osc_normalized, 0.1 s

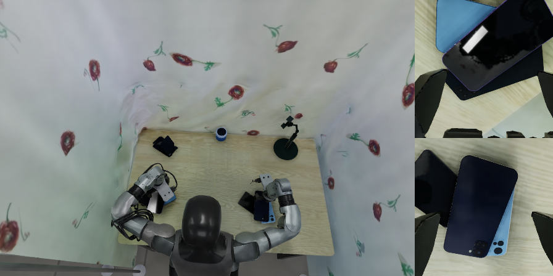R 250 -260 80, 11 0 -99, 22 -97 2, 82. L 230 235 94, -11 11 -99, -70 69 16, 82. Camera -86 -6 1206, 48 3 -87, 9 -100 1

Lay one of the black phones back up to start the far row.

[0.007, 0.000, -0.010, -0.008, 0.037, -0.038, -1.00, 0.011, -0.004, -0.002, 0.034, -0.034, -0.107, -1.00]
